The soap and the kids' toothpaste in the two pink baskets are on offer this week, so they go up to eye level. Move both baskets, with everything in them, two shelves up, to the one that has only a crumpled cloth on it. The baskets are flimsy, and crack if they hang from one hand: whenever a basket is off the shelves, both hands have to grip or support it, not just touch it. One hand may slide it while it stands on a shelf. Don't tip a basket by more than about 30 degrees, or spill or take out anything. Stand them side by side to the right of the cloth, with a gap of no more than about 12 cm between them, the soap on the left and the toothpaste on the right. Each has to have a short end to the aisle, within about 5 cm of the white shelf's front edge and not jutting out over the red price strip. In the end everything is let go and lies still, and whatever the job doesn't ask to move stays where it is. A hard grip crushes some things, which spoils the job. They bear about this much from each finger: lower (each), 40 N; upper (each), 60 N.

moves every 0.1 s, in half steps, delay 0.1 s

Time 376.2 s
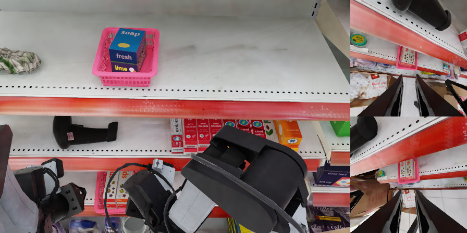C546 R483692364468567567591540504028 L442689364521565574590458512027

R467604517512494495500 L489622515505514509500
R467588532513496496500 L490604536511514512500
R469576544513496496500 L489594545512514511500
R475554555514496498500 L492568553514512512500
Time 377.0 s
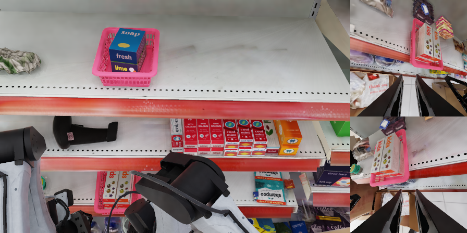C546 R480727370470568567592538503028 L440724368522567571590457513027

R478470520513492499500 L497482530515510511500
R482472519511494498500 L497482530515510511500
R482472519511494498500 L496484528512510511500
R485474516510494499500 L498486521511510509500
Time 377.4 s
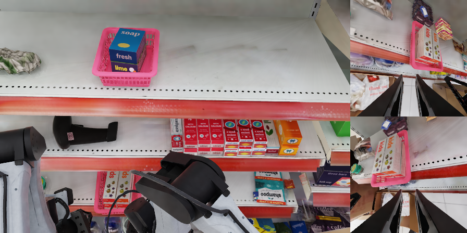C546 R479726371469567567592538505028 L440724369522566572590458511027

R488478514508496500500 L499488517508508506500
R491480511506498500500 L499488511507506505500
R492482510 L499490511506504503500
R494484508 L500490508
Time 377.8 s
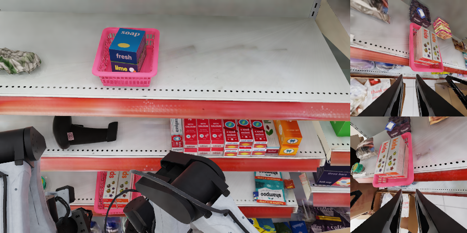C546 R478725372468566568593536509028 L440723370523565573592461507027

R494484508 L500490508
R495486507 L498492507
R497490506 L498492507
R500496503 L498494504
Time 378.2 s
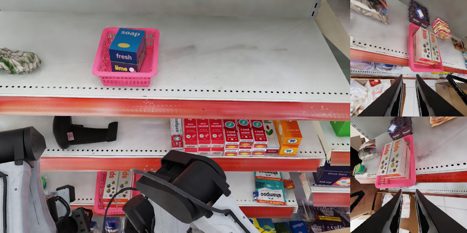C546 R477723373467565569592537509028 L440723371523564573592461505027

L498496504
hold
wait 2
R507496502503502500500 L513504499501496499500
R514492504506502500500 L525508501504494499500
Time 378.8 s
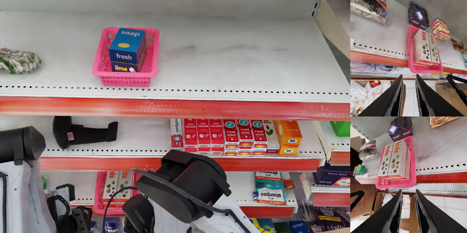C546 R478723373468565569593537509028 L440721372523563575592461504027

R512498508507502502500 L521520500499494499500
R515510508504502499500 L511542488490492498500
R514522506504502496500 L496546490489490499500
R512530511504502496500 L496546493492490500500
